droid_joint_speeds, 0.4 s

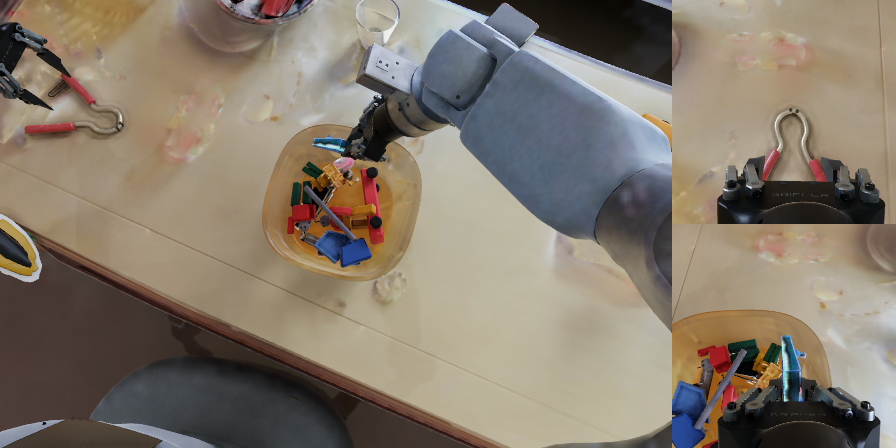R joints -129 -59 69 81 69 -12 -41, 533 -108 115, 2 40 -92, 100 -5 0, 20. L joints 138 42 -66 -56 -53 -21 63, 528 379 77, -3 -41 -91, -100 7 0, 63. Camera 205 -155 869, 26 4 -96, 24 -97 2

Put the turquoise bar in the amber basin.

[-0.13, -0.06, -0.02, -0.12, -0.03, 0.07, -0.01, 0.93, 0.14, 0.06, -0.01, 0.01, 0.00, 0.00, -0.15, 0.38]
